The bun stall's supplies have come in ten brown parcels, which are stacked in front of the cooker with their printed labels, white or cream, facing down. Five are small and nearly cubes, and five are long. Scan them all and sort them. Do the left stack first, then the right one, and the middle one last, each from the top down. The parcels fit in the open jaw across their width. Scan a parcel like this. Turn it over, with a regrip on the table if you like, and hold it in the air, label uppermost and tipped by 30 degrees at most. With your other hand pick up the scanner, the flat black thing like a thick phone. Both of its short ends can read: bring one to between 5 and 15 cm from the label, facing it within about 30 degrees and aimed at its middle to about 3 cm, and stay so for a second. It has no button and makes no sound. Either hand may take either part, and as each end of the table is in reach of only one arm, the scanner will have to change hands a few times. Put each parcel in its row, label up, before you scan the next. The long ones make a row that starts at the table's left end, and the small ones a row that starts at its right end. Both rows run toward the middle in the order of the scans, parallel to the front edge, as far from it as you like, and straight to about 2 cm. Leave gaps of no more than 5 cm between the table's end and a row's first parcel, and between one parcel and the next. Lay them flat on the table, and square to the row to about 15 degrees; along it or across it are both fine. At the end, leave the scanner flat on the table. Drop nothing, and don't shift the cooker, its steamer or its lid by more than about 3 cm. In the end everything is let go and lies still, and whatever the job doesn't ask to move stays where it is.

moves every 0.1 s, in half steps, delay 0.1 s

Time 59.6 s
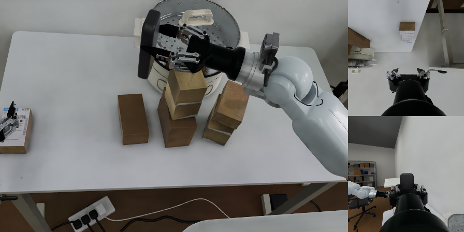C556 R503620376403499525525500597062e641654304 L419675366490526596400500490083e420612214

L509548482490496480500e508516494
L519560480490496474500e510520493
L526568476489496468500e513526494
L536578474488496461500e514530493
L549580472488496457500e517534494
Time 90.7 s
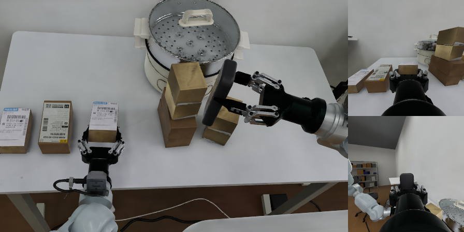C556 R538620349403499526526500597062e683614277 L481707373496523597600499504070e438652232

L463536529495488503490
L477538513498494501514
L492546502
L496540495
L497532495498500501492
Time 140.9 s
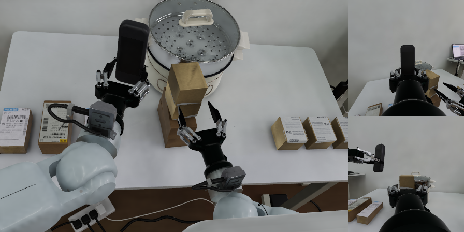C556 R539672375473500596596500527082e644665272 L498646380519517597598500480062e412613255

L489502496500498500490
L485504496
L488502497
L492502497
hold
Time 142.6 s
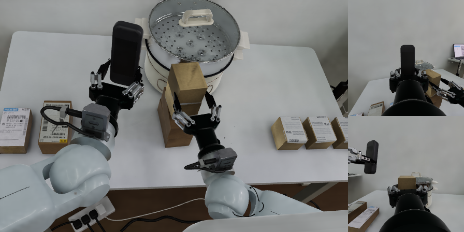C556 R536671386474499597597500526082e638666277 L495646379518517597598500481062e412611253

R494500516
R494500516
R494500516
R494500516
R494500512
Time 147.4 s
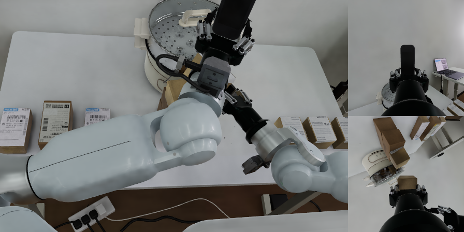C556 R546655386448508585423451458067e670624301 L548610388533500594594500467062e440638295

R501492497533496449490
R497492499508498489490
R497496499
hold
hold
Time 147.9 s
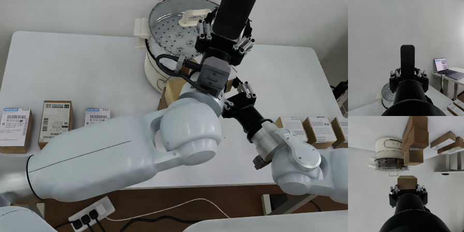C556 R547654386450508586414500449067e670624301 L548610388533500594594500467062e440638295

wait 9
R501502502e499504498
R503508507502502504490e497516490
R514518515501506506490e495532480
R524536522499510507490e491546469
R535548525497514508490e490556456
R550568525496516506490e490564443
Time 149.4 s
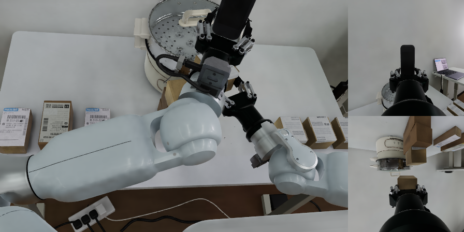C556 R550657390453503588412497453067e669630297 L548610388533500594594500467062e440638295

R566582521496520506490e489566427
R587600518493524503490e488564415
R601614507489524501490e490558405
R617622494490526498490e491548398
R628628480488526494490e490538396
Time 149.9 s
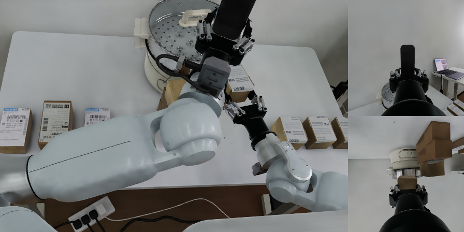C556 R567672395467503594406493467067e667643281 L548610388533500594594500467062e440638295

R629628468488524493490e491526400
R626616461488522490490e491518409
R610602456488518490490e493510421
R585578461490514494490e494504438
R553550472493510495490e495502462
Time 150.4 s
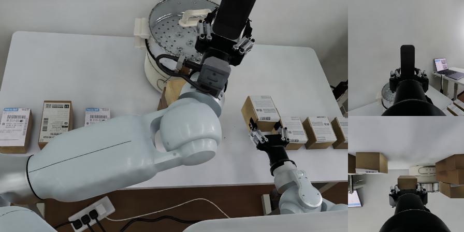C556 R599700389487512598401499487067e665649258 L548610388533500594594500467062e440638295

R522524485496504497490e497502484
R506508495
R504504498
R504504500
R504504498
R504504498
hold
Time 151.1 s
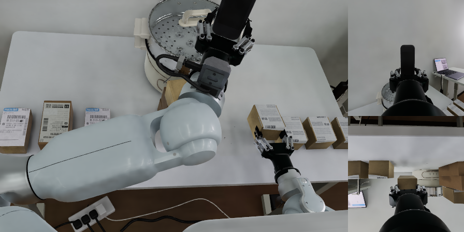C556 R603704386490514599401500490067e664649254 L548610388533500594594500467062e440638295

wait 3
R500528500
R500550500
R498558501
R496544502500500500514
R496534502
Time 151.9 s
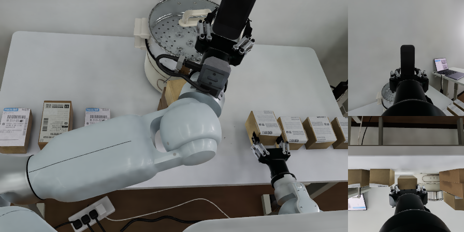C556 R604713386490514599400500490067e661652254 L548610388533500594594500467062e440638295

R496528500
R496524500500500500492e480518492
R496514500500500500489e484514490
R498514496498500501492
R498516492
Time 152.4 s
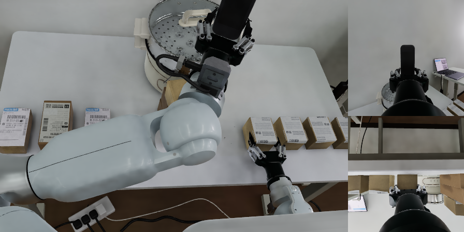C556 R604718387491513599400500490071e657656254 L548610388533500594594500467062e440638295

R500520491
R499526489
R501528488e486510489
R501528488e488508488
R500526487
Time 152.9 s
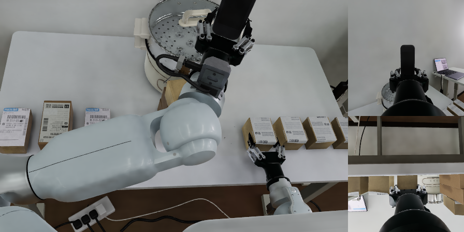C556 R604718387490511599401499490071e656657253 L548610388533500594594500467062e440638295

R500524487
R501522488
R499522489
R499520489
R499520489
R499520489
R500518491
R500518491
R500516491
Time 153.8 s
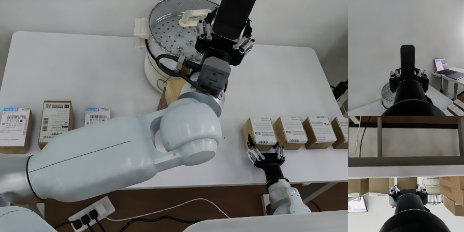C556 R604720386490512599400499490071e655657252 L548610388533500594594500467062e440638295

R500516491
R500516491
R500514491497500499512
R500514491497500499512
R499510494497500499509
R499496503
R500492504
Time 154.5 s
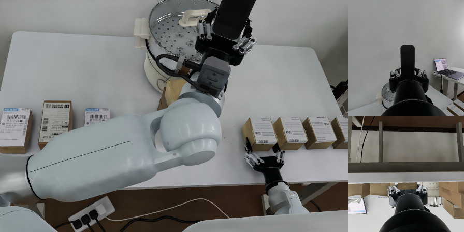C556 R604723384490515598401500490082e655657251 L548610388533500594594500467062e440638295

R500492504
R500494504
R503468483
R505442460
R505422442
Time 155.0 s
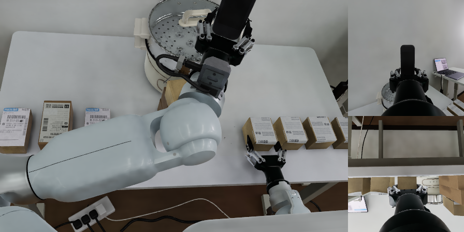C556 R604718383491514599400499491082e657656250 L548610388533500594594500467062e440638295

R507416437
R484414452
R460420468498498496500
R429424490498500496500
R409428504496500497500
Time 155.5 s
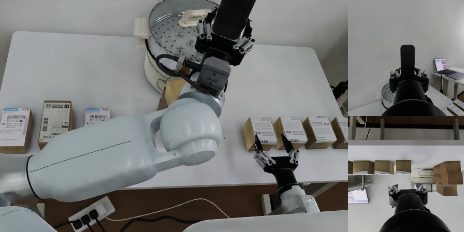C556 R601699373491515599400501491082e666645244 L548610388533500594594500467062e440638295

R398428514497500499500
R399426516e460548542
R408442516507498501500e464542551
R414458515513494498500
R444480509510496497500
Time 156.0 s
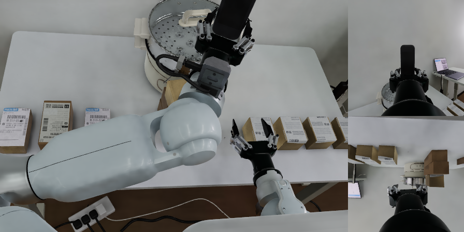C556 R580684375492516598400505491082e658654250 L548610388533500594594500467062e440638295

R448498507514494497500e484516541
R442506508523490498500e484516554
R430520507525486497500
R431528505525486497500
R427530500513488500500e484504604
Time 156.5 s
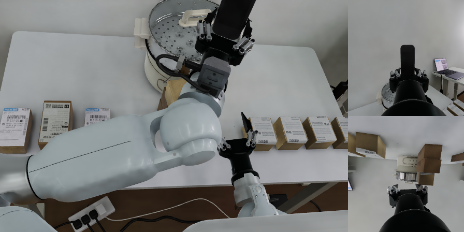C556 R565682377485499599401508485082e652660259 L548610388533500594594500467062e440638295

R427518504504488500500
R440504505502492504500
R446508495496494506500e479506544
R454508493494494505500e486498549
R457500499495494504500
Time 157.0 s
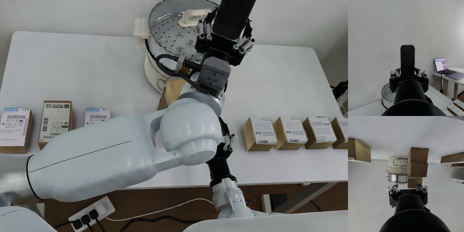C556 R550688376479495598402506479082e647662275 L548610388533500594594500467062e440638295

R469500500495496504500
R474504497495496503500e491496531
R479504497e494492538
R479496499498498501500
R484500499496498502500
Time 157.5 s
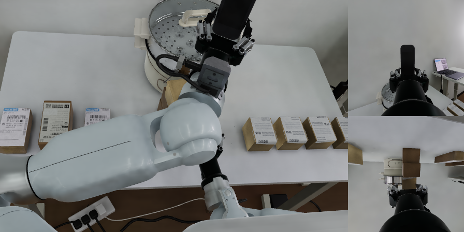C556 R542688375476498597403502476082e645661283 L548610388533500594594500467062e440638295

R483502497
R480502496496498502500e493492532
R486502498e495492531
R491494500
R498496501
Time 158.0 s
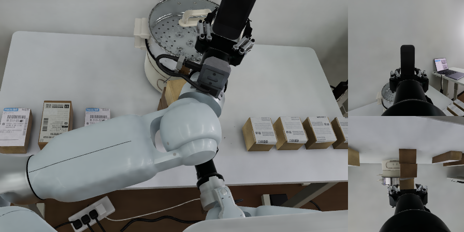C556 R539689375475501597403500475082e643661288 L548610388533500594594500467062e440638295

hold
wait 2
R494502521
R491502542
R495496536
R493494532e492492533
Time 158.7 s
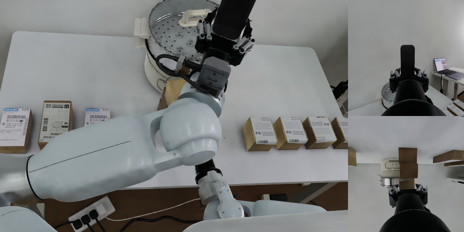C556 R538689379475501597403500475082e642660290 L548610388533500594594500467062e440638295

R489500532e489490537
R489494537
R493496521
R494498514
R494500516
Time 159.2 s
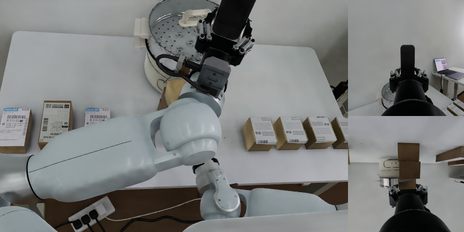C556 R537689385475501597403500475082e640659295 L548610388533500594594500467062e440638295

R494498519e493492523
R495500518e493492523
R493498517
R494500516
R495500513
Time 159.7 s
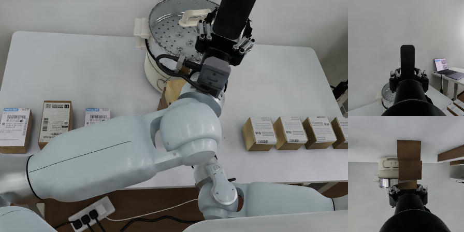C556 R536689389475501597403500475082e638658299 L548610388533500594594500467062e440638295

R497498508
R497498504
hold
hold
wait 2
R500500500500500500460 L519500502
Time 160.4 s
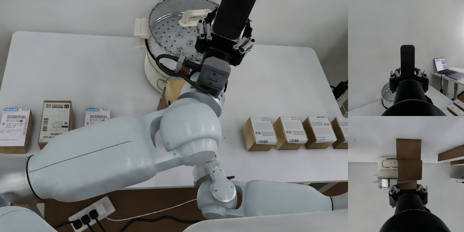C556 R535689391475501597403500475082e638658299 L548610388533500594594500467062e441638296

R500500500500500500460 L537502502
R504472500501498502460 L546504504
R509444500499496503460 L543506506
R533436500494490512460 L529512504
R556444497491486518460 L512516503
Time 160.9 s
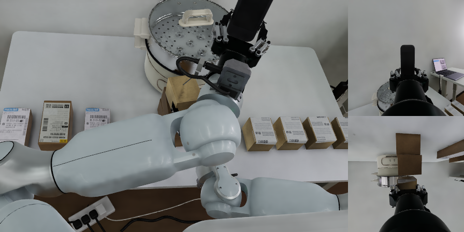C556 R535683390472502596404497472067e642655299 L557611388533500594594500467062e448641301

R568458498491488513490 L504518503
R570458497491488513490 L505518502
R569454495490486516490 L508520503
R568456498492488515490 L508518503
R563462501493492512490 L507516501
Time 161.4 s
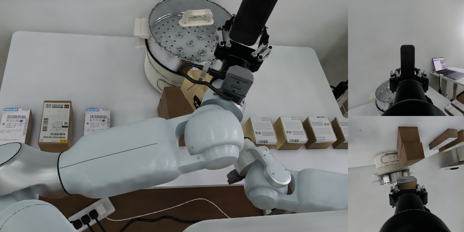C556 R546673388459506591410480461067e661642296 L558614389533500594594500467062e449642301

R553470499494492510490e551454462 L506512499
R542472500496494506490e540464463 L504512500
R537482498495496504490 L504510503
R526486494496496506490 L504510503
R523486498498496505490 L504508500
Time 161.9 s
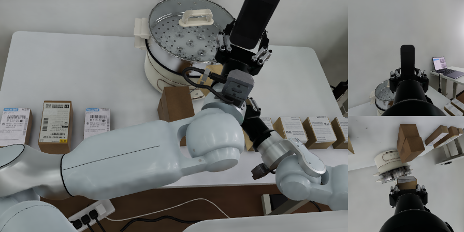C556 R557666388451507587416468456067e672631289 L559616389533500594594500467062e450643300

R519490498497496504490 L504506500
R515492499e509496482 L503504501
R507492501487502524490e502510477 L503508501
R503500496472504547490 L504514500
R500502496468506553490 L507518501
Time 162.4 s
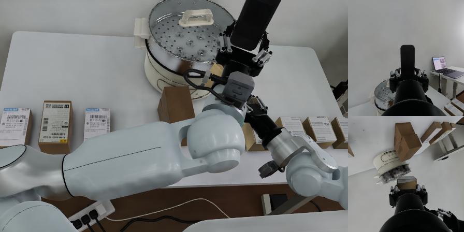C556 R560664388449507586422453458067e675629285 L560618389533500594594500467062e450644300

R501500497477504540490 L505514502
R499500498467504556490e492530466 L503508501
R502500499453508581490e487542451
R503504496446510591490
R499508494444508591490
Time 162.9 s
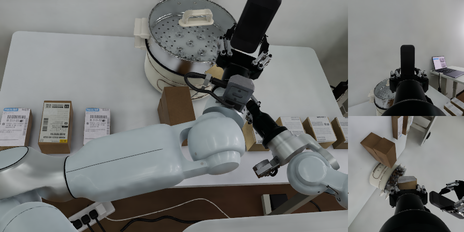C556 R560663388449507586464408486066e673635278 L561620389533500594594500467062e451644300

R501504497446508591490
R504504498447508592490e471552441
R504506498445510593490e465556437
R504506498444510591490
R500504496444508591490
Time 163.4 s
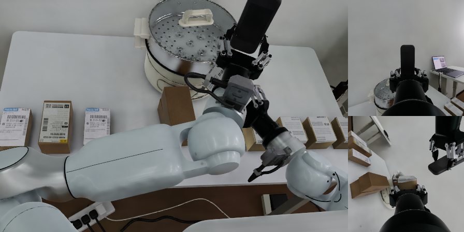C556 R560664388449507586546418534066e667646266 L561620389533500594594500467062e451644300

R501502497444510591490
R498502496446510591490e444552440
R496498495447508592490e436552438
R498498496470506557490
R499496498493502517490
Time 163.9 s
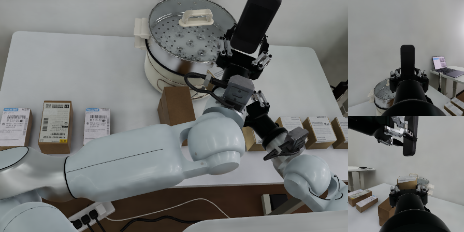C556 R560665388449508586585493552066e657656254 L561620389533500594594500467062e451644300

hold
hold
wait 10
R509514505500504500490e496502497
R528552516500516500490e485510496
R548606526497530499490e470522492
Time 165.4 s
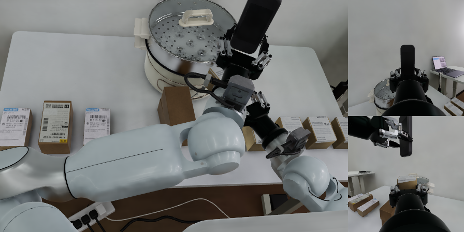C556 R562665388452506587588500548066e654658252 L561620389533500594594500467062e451644300

R554650516494536501490e455530489
R552668497494538501490e445534487
R543670475495538498490e443534488
R528654457495532498490e446530489
R511622455496522500490e454524491
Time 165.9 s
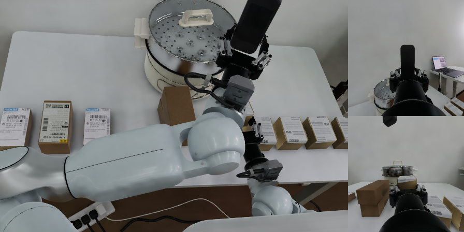C556 R577700389482507598598500518066e645664250 L561620389533500594594500467062e451644300

R502574468498512501490e468516493
R497534486e485508496
R498508496
hold
hold
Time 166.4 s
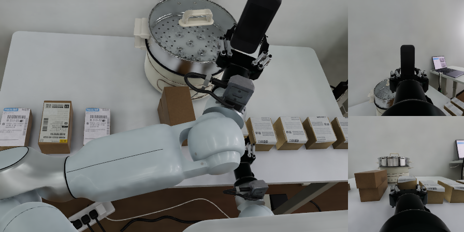C556 R578713384490508599600500510067e639667249 L561620389533500594594500467062e451644300

hold
R497514499
R497526499
R498532501
R496522502
R498516501500500500514
R497514499
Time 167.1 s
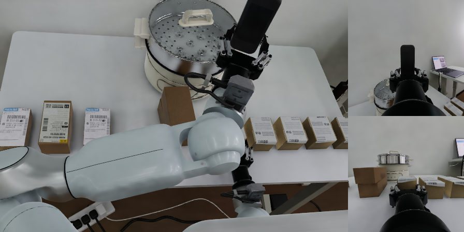C556 R578718383491508599600500509067e637668249 L561620389533500594594500467062e451644300

R496516497
R496518497499500498492
R496518497499500498489
R498512496498500501492
R499508498
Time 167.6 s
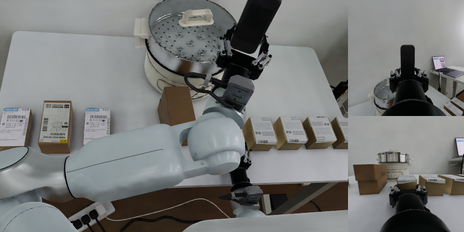C556 R578721383491508599600500509071e635669250 L561620389533500594594500467062e451644300

R499508498
R499506498
R499506498
R499506498
R499506498
R499504498
R499504498
R499504498
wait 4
R499502498500500500513
R499502498500500500513
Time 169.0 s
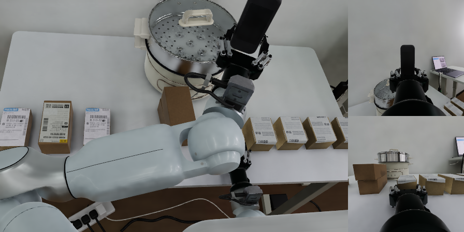C556 R578721383491509599600500509071e635669250 L561620389533500594594500467062e451644300

R500498500500500500509
R500494504
R500492504
R502494504
R501494502
R501460497
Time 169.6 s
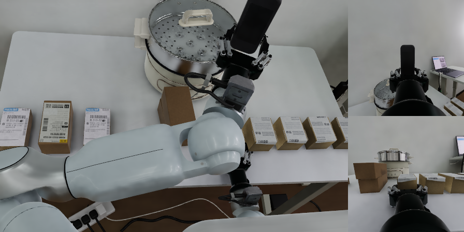C556 R578722383491509599600500509082e636669249 L561620389533500594594500467062e451644300

R502426490
R505396487
R505388487
R506382488
R506382488
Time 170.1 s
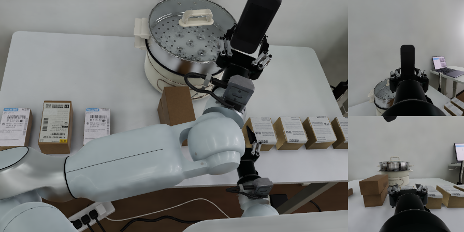C556 R577701381491509599600500509082e642665245 L561620389533500594594500467062e451644300

R505428493
R503474496
R505506496
R504504498
R502502499
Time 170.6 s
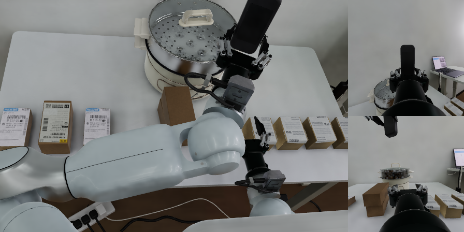C556 R578689380491509599600500509082e647662244 L561620389533500594594500467062e451644300

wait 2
R494502501e501502506
R471506505499500503500e494510525
R441508511499500507500e484518550
R415504517498498510500e473526573
R392498519498496510500e467526592
R382494517498496505500e461524608
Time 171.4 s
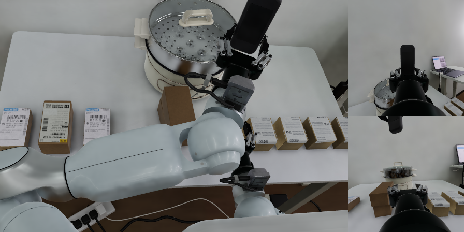C556 R567692381491511599599505509082e644665254 L561620389533500594594500467062e451644300

R378492515501494502500e458516616
R386486513504492498500e459506618
R401484510504492494500e463498611
R420482510505492491500e467492596
R442484508505494493500e474490575
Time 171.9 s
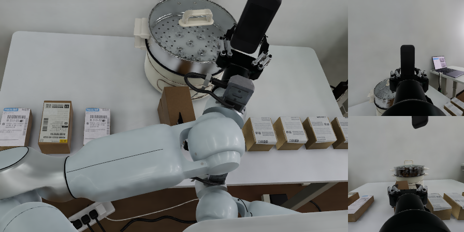C556 R542692382488512598599503512082e636667279 L561620389533500594594500467062e451644300

R465488506505496496500e483492548
R480492505e491496522
R493496503
hold
hold
